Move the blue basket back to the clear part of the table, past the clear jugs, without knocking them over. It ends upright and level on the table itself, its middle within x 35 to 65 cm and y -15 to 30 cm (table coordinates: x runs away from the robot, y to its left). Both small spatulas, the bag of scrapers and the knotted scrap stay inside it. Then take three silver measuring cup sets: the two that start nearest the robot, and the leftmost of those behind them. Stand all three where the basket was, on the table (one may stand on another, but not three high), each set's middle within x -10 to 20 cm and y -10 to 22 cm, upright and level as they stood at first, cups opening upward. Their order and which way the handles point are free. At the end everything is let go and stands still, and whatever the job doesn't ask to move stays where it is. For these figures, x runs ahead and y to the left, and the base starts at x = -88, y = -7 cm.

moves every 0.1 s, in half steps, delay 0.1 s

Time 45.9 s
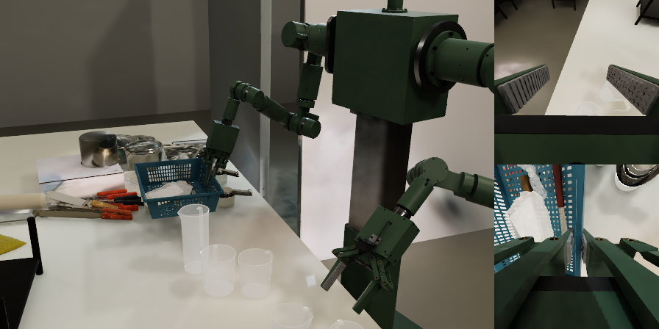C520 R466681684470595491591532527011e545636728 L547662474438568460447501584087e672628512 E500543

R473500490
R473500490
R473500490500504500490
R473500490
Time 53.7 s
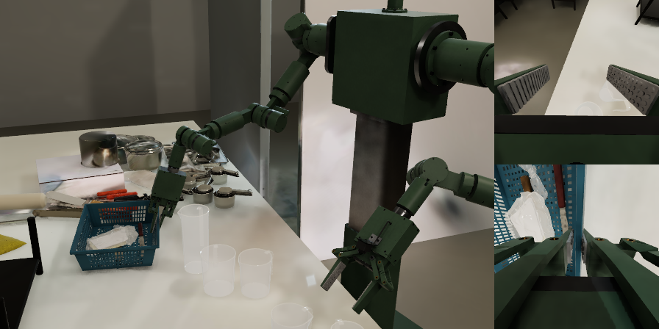C520 R424708643469595495593532516011e511619693 L547662474438568460447501584087e672628512 E500543

R500500500500502500532
R500500500500500500528
R500502500500500500510
hold
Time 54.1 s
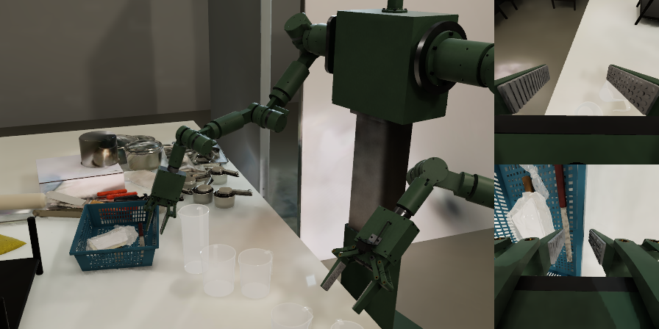C520 R423708643468595495593532515041e511619692 L547662474438568460447501584087e672628512 E500543

hold
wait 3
R503488502
R506476501
R507476500
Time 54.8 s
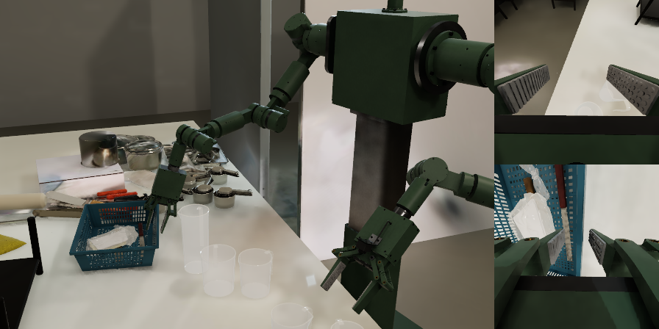C520 R424706643468595495594532515041e512619693 L547662474438568460447501584087e672628512 E500543

R509476501
R508476503
R506476501
R506474501
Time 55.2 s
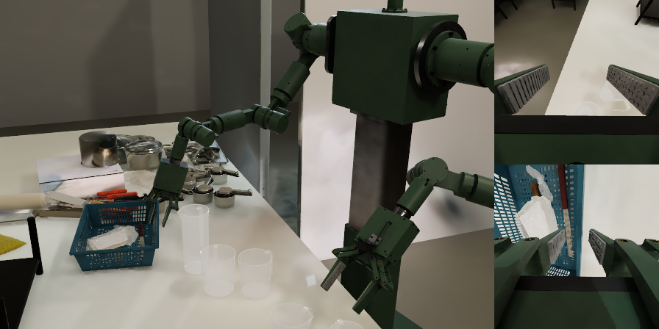C520 R426699643468595495594532515041e513620694 L547662474438568460447501584087e672628512 E500543

R504486500
R503486499
R502478501
R500474500
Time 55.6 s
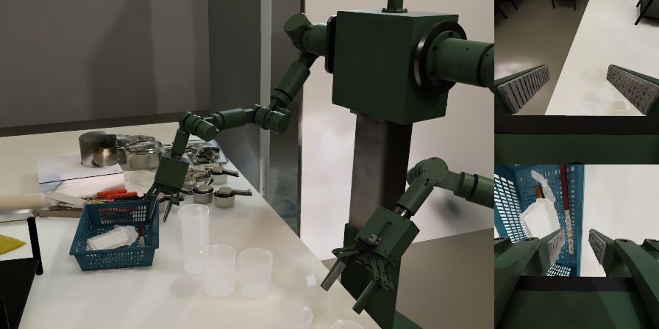C520 R427695644468595495594532515041e513621694 L547662474438568460447501584087e672628512 E500543

R500472500
R500474500
R500474500
R501474498
